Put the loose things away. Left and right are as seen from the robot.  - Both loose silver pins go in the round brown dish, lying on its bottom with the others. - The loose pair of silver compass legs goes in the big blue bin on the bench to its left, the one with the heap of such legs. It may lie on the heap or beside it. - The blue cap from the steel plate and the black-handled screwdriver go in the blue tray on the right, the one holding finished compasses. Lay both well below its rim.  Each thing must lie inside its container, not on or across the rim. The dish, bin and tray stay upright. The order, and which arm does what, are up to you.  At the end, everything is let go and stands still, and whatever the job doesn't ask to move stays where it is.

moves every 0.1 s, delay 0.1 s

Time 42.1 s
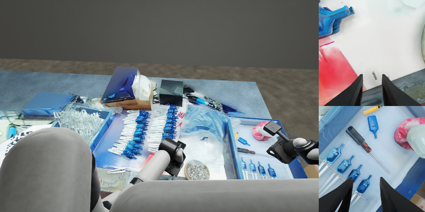C547 R609655327494590542583481553038e621543255 L506688320504600509583502444025e465607257

L501504499
L500503500
L500503500
L500500500500500500500
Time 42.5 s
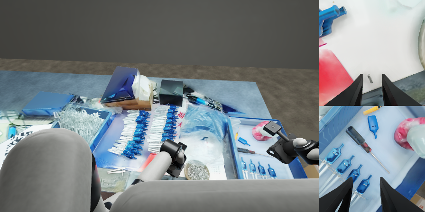C547 R609655327494590542583481553038e621543255 L506690319504600509583501444025e466608257

hold
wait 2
L499501500500500500495
L500501500500500500495
L500501500500500500477
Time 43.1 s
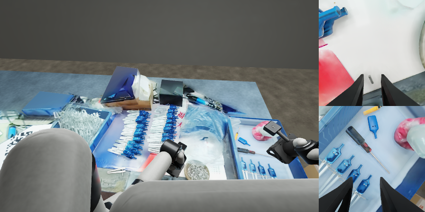C547 R609655327494590542583481553038e621543255 L506690320504599509583502444021e466608257

L500500500500500500480
L500500500500500500493
hold
hold
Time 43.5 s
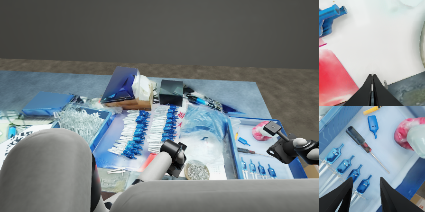C547 R609655327494590542583481553038e621543255 L506690319504600509583502444002e466608256

hold
L500483500
L500465500
L499473502
L496493499
L495502496
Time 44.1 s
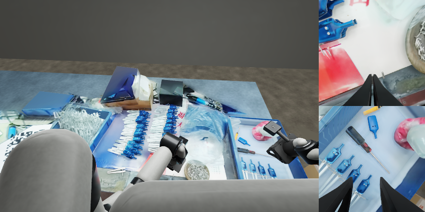C547 R609655327494590542583481553038e621543255 L507680322505599511583502445002e465608256

L496502496
L497501496
L497501497
L498501498
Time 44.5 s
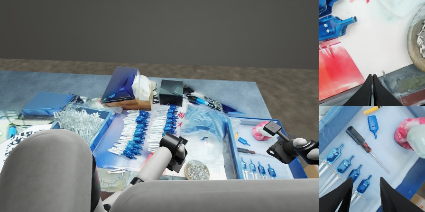C547 R609655327494590542583481553038e621543255 L506681321505599510583502445002e465608255

hold
hold
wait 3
L510499500500501499498
L521499500500503499498
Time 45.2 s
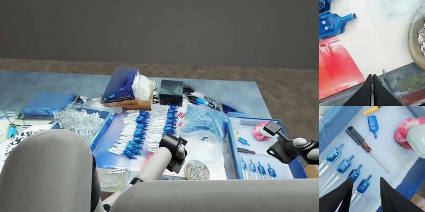C547 R609655327494590542583481553038e621543255 L506681320504599509583502444002e466608256

L539498501500506499498
L552494506501507499498
L553492510502507498498
L549492511502506498498
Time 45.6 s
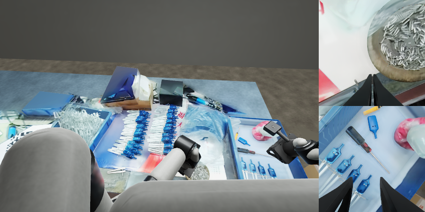C547 R609655327494590542583481553038e621543255 L521683317505600505578499437002e473607259

L537500510502505499498
L531506510503504498498
L517510508502502499498
L509510506
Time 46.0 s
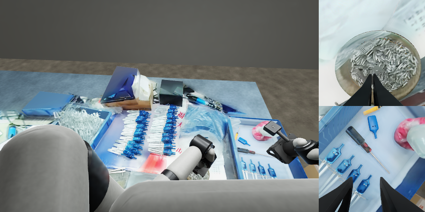C547 R610655327494590542583481553038e621543255 L534685318506600506573500432002e482605265

L505506507
L505503507e506500498
L504500508502500498514e505501498
L506498505501499497512
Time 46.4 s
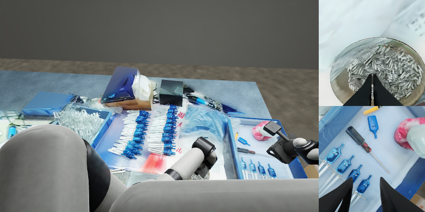C547 R610655327494590542583481553038e621543255 L534688319505600507572502431003e484604266

L505499500500499498509
L504498502
L504498503
L504498503
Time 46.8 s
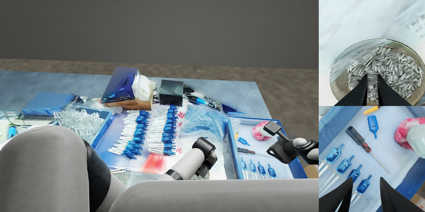C547 R610655327494590542583481553038e621543255 L535689319505600507572501431013e484604266

L504498502
L503499501
L502499501
hold
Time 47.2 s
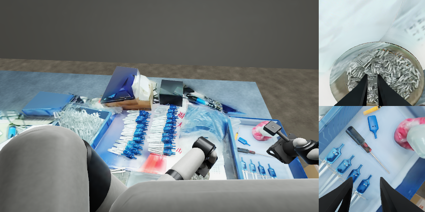C547 R610655327494590542583481553038e621543255 L536688319506600507573500431013e485604266

hold
hold
L499490500
L498480500
L478481496498498502505
